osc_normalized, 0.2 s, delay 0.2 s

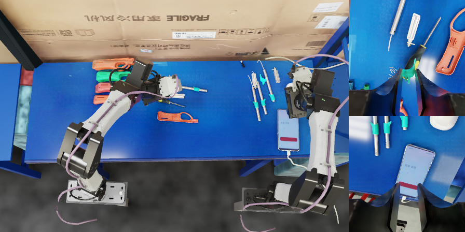R 295 -350 136, 39 11 -92, 26 -97 -1, 27. L 352 108 73, 27 -57 -78, -96 -25 -15, 20. Camera -79 32 1326, 27 1 -96, 5 -100 0

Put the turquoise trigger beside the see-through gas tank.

[0.000, 0.000, 0.000, 0.000, 0.000, 0.000, 0.36, 0.005, -0.177, -0.034, 0.003, -0.002, -0.107, 1.00]
